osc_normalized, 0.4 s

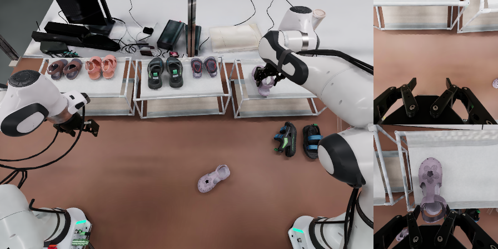R 622 -347 247, -6 -1 -100, 7 -100 0, 75. L 335 438 253, 0 0 -100, 4 -100 0, 83. Camera 6 6 1012, 46 2 -89, 3 -100 0

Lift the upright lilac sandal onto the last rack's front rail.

[-0.002, -0.002, -0.043, -0.004, 0.008, -0.014, 0.19, 0.000, 0.000, 0.000, 0.000, 0.000, 0.000, -0.96]
